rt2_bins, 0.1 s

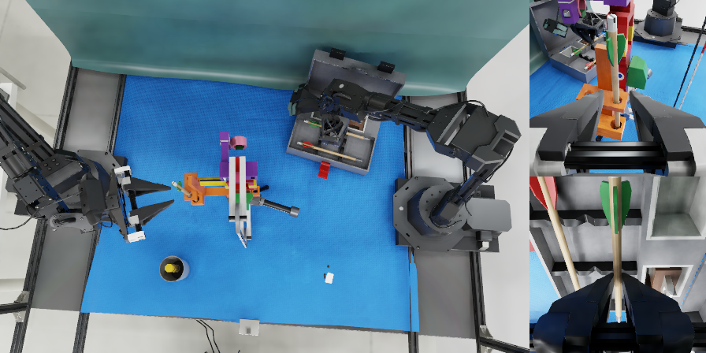R 207 -208 75, -6 -25 -97, 97 -23 0, 5. L -52 187 271, 35 -91 -21, -93 -35 1, 23. Camera -195 -21 1047, 25 1 -97, 8 -100 1

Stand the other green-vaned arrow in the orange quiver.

0 128 130 132 130 128 129 255 130 130 129 127 128 129 162
